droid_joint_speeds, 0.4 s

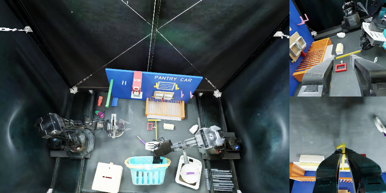R joints 11 24 11 153 -67 117, 20 -69 38, 45 -7 -89, 4 100 -6, 4. L joints 31 -10 72 34 -63 1, 82 123 183, 1 -100 -5, -96 1 -27, 25. Camera -231 66 1244, 45 -4 -89, 1 -100 5

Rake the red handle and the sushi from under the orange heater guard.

[0.00, -0.02, -0.13, -0.14, -0.15, -0.71, 1.00, 0.00, 0.00, 0.00, 0.00, 0.00, 0.00, 0.58]
